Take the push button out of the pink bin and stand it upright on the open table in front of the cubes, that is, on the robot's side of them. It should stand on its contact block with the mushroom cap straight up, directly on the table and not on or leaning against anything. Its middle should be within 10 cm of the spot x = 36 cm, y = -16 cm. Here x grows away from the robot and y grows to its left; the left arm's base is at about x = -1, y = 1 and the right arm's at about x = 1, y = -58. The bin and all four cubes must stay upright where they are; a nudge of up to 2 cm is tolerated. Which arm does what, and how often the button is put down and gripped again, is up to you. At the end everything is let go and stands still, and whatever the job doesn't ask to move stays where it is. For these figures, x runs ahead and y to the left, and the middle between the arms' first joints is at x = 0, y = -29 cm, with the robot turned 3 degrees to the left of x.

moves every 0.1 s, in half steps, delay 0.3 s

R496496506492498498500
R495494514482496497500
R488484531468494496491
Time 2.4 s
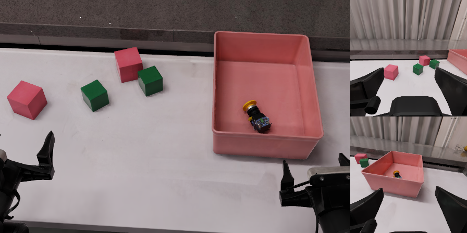C553 R563678358494523597599490509100 L426669366510509599599501490100

R482460547464492494491
R478452569458490492489
R474456585453488490492
R469468600449488489489
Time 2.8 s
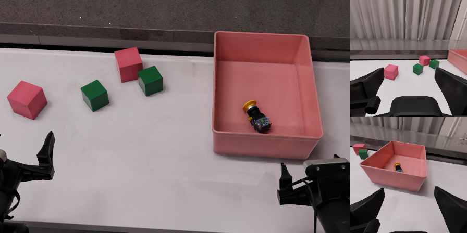C553 R561681359492538592599490512094 L426669366510509599599501490100

R465478606447486489492
R464490612445488489491
R464498612445488489494
R464512610445488487500
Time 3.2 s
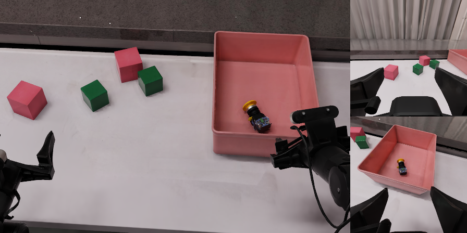C553 R557678372490565575597491521079 L426669366510509599599501490100

R463520604445486485500
R468528588449488485500
R474530573453486484500
R482526549461488486500
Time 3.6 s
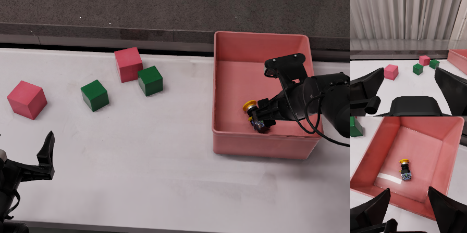C553 R551683392491587548595494529073 L426669366510509599599501490100

R488518533467488488500
R495504512478492491500
R498492500484494493500
R504474492492496494500
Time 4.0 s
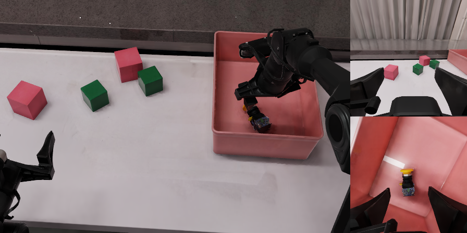C553 R546694406495597522593497536073 L426669366510509599599501490100

R505462488498496496500
R505452488
R505450488
R505450488
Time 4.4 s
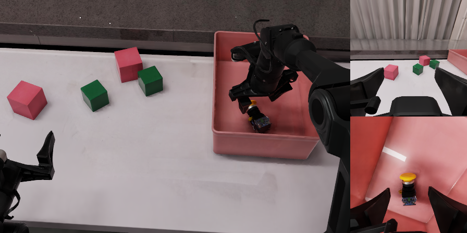C553 R545701408497599512593499538073 L426669366510509599599501490100

R505450488
R505450488
R505456488
R503468490
R504484492
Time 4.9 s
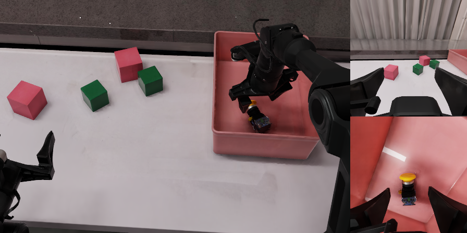C553 R545700409497599512592498538073 L426669366510509599599501490100

R502492494
R502494494
R502494496
R502494496
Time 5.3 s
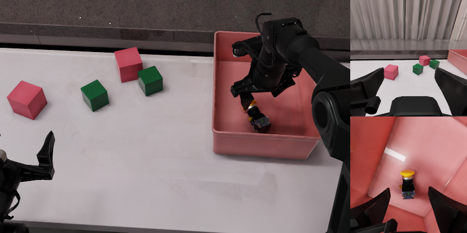C553 R545696407498599513592497539073 L426669366510509599599501490100

R502494496
R502494494
R502494494
R502494496
R502496496
R502496496
R502496496
R502496496
R502496496
R502496496
R502496496
R500496496
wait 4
R500518502492498498500
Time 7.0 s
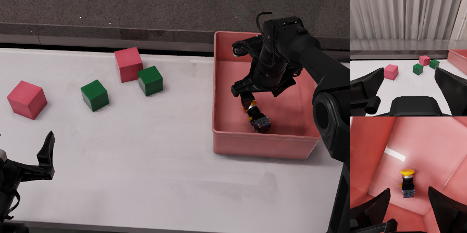C553 R545695407498599512592497539073 L426669366510509599599501490100

R498536504484496495500
R498552506478496495500
R498556502478496495500
R498550500480496495500
R498538500484496497500
R500528498488498497500
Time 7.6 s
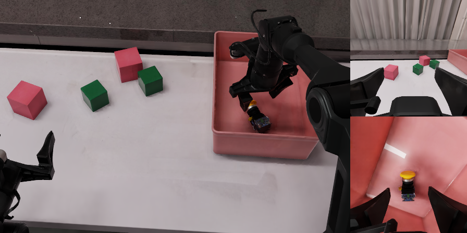C553 R545700408499600506591498541073 L426669366510509599599501490100

R502522496490498497500
R502522494490500499500
R502522494490500499500
R502522494490500499500
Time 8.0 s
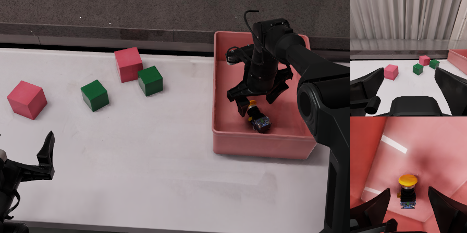C553 R545705409501600499591500542073 L426669366510509599599501490100

R500522492490498499500
R500518492492498498500
R500512492494500498500
R502506492
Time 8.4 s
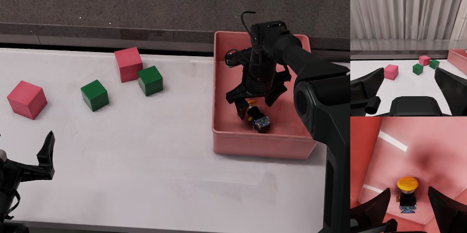C553 R545708409502600496590500543073 L426669366510509599599501490100

R502504492
R502504494
R502504494
R502504492
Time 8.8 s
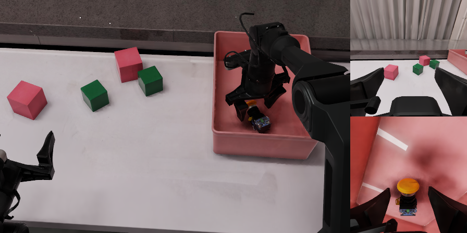C553 R545709409502600495590501543073 L426669366510509599599501490100

R502504492
R502504492
R502504492
R502504492
R502504492
R502504494
R502504494
R502502496
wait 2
R502502498498500500460
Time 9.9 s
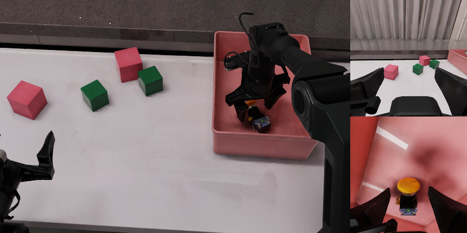C553 R545710409502600493590501543073 L426669366510509599599501490100

R502502498498500500460
R500500498500500500460
R500500500500500500462
R500500500500500500472
R500500500500500500472
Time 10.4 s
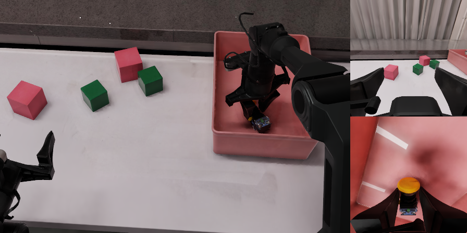C553 R545710408502600493590501543033 L426669366510509599599501490100

R500500500500500500472
R498482502506500502490
R496462504510500503490
R485430513524498509490
R473404521535498514490
R458392534545498520490
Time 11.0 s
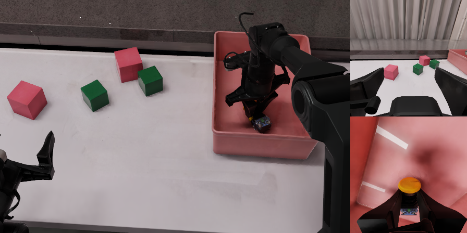C553 R545709408502600494590501543028 L426669366510509599599501490100

R444388543553496525490
R432390548558496529490
R428392548558496531490
R414392534558494533490
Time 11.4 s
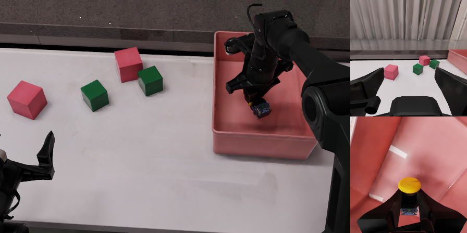C553 R542695411497599510590498544028 L426669366510509599599501490100

R403388519558492537490
R388400510558490539490
R380410506558492543490
R372432509560492545490
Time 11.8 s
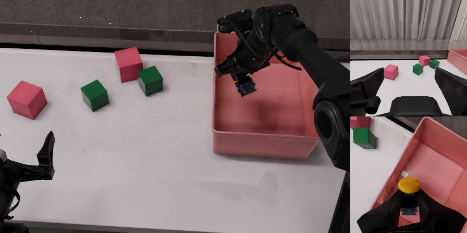C553 R531680415483592536589498546028 L426669366510509599599501490100

R368448513560494547490
R369464517561496549490
R369470519561498549490
R377476518562500547490
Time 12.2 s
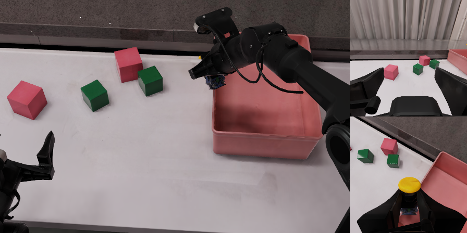C553 R513672412465576554584501554028 L426669366510509599599501490100

R385486518562500545490
R395490513562502545490
R400486507562500545490
R416482500562500543490
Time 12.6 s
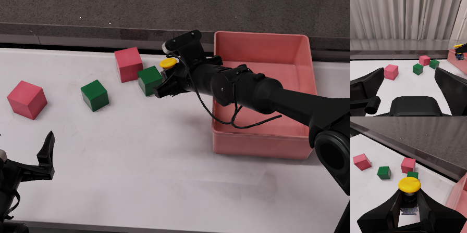C553 R491676410449554567581503559028 L426669366510509599599501490100

R430478498560502543490
R448474497554502539490
R464472496548504536490
R480466501538504532490
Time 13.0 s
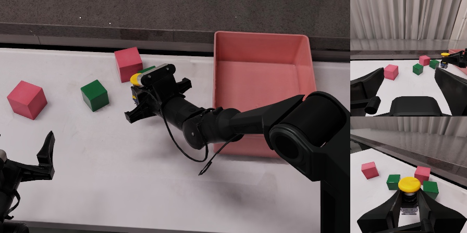C553 R475686408441530575579501562028 L426669366510509599599501490100

R490460505532504528490
R498446508527504525490
R501434510525504523490
R499428510523504521490
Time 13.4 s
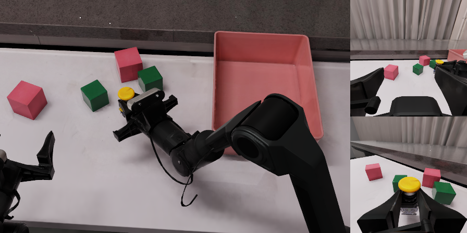C553 R469694406438515577578499563028 L426669366510509599599501490100

R498426508523504521490
R499428510523504521490
R501428510523504521490
R501428510523504521490
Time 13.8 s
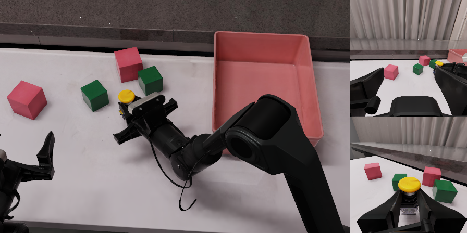C553 R469695406438514578578499562028 L426669366510509599599501490100

R501426510523504521490
R501428510523504521490
R501428510523504521490
R501428510523504521490
R501428510523504521490
R501428510523504521490
R501432510521504519490
R500442508517504517490
R502456506513502513490
R502462504513502511490
R502462504512502509490
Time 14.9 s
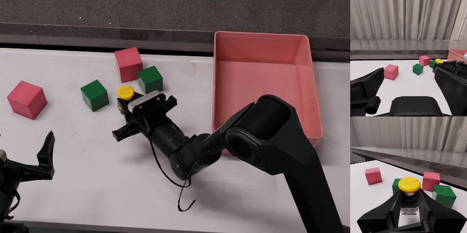C553 R469691407439508579579499562028 L426669366510509599599501490100

R502464504512502509490
R502466502511502509490
R502464502511502509490
R502466504511502509490
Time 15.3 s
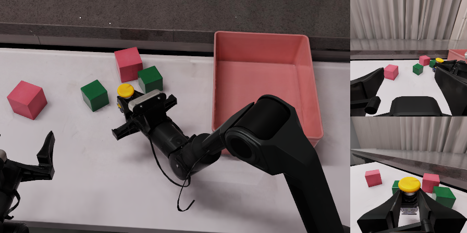C553 R469691407439506579579500561028 L426669366510509599599501490100

R500466504511500509490
R500466502511500509490
R502466502511502509490
R500472502510500507490
R500478502508500506490
R500480504508500506490
R500486502508500506490
R498492502506500506490
R498492502506500504490
R498492502506500506490
R498492502506500506490
R498492502506500504490
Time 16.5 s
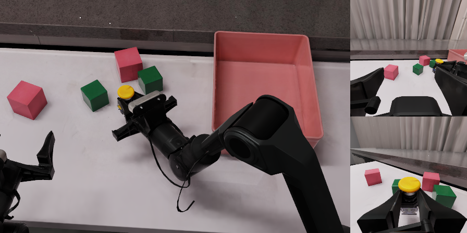C553 R469692407439507579579500561028 L426669366510509599599501490100

R498492502506500504490
R496492502506500504490
R496494502506500504490
R498494502504498504490
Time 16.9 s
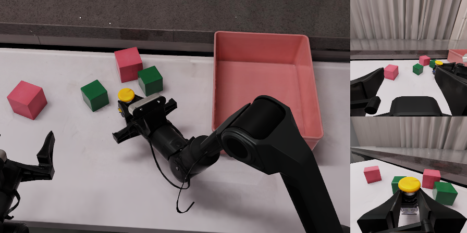C553 R469695407439509579579500561028 L426669366510509599599501490100

R498496500504498504490
R498494500504500504490
R496496500506498504490
R498498500506498504490
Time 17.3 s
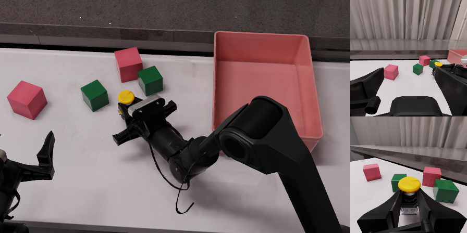C553 R468697407439510579579500561028 L426669366510509599599501490100

R498496502506500504490
R496492502508498506490
R496492502508498508490
R498490502508500508490
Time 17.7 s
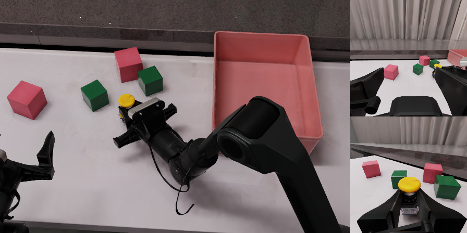C553 R469700407439513578579500562028 L426669366510509599599501490100

R496490500510500507490
R498496500508500506490
R500498502506500506490
R500504500504498504490
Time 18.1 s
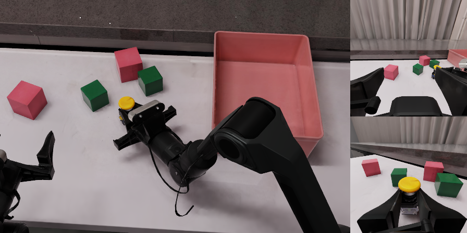C553 R468702407439512578579500562028 L426669366510509599599501490100

R500500500500500500490
R500500500
hold
hold
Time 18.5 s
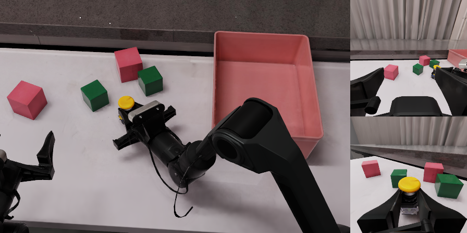C553 R468701407439510578579500561028 L426669366510509599599501490100

R502502500500500500540
R502502500500500500540
R502500500502500500533
R502494500504500502513
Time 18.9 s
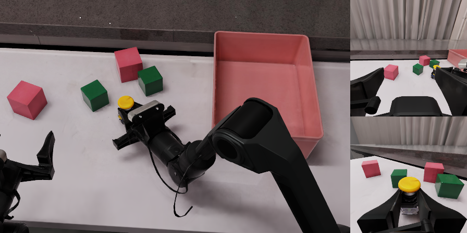C553 R468702407439511578579500562031 L426669366510509599599501490100

R502490502
R502490502
R502490500
R502490500
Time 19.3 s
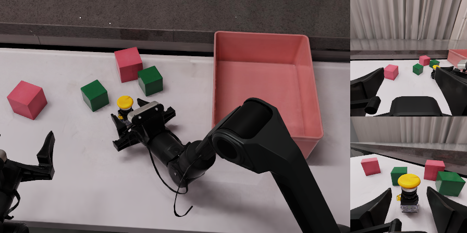C553 R468703407439513578579500562067 L426669366510509599599501490100

R508484494502500502500
R515478485
R525456473500500498500
R530434464498500498500
R530414462496502498500
R530406464496502496500
R523418475
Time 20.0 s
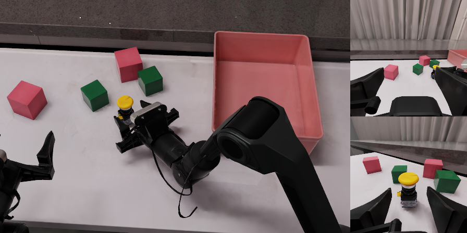C553 R470701404439516577578501562067 L426669366510509599599501490100

R517434483500500496500
R512464491
R508484496
R504496500
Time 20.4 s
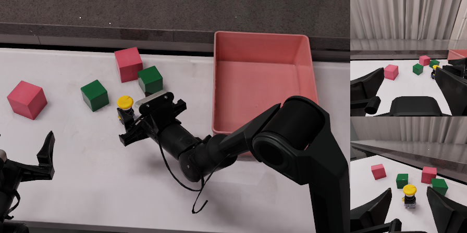C553 R474686399439520577579502562067 L426669366510509599599501490100

R504498500
R504496502
R504496502
R504496502
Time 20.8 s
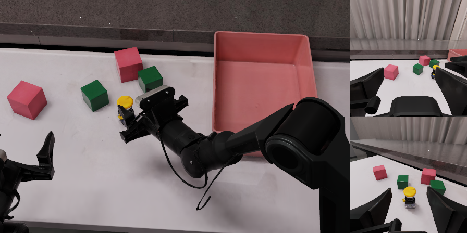C553 R475684398439522576578502562067 L426669366510509599599501490100

R504496500
R504496502
R504496502
R504496502
R502496502
R502496502
R502494502
R502494502
R504496502
R502496502
R502494502
R502494502
R502494502
R502494502
R502494502
R502496502
R502496502
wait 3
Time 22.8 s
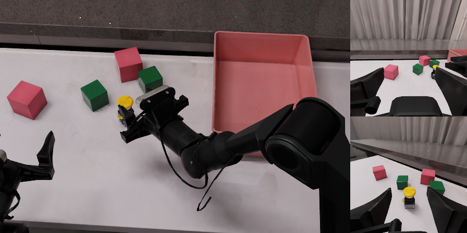C553 R475683398439521577579501562067 L426669366510509599599501490100

hold
hold
hold
hold
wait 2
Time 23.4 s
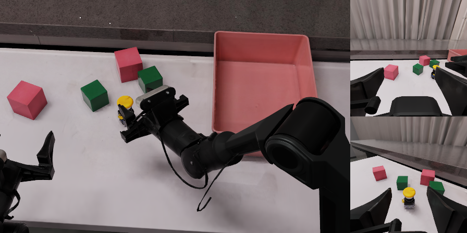C553 R475683398439520577579501562067 L426669366510509599599501490100

hold
hold
hold
hold
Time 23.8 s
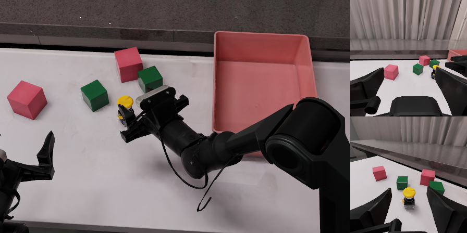C553 R475683398439520577579501562067 L426669366510509599599501490100

done
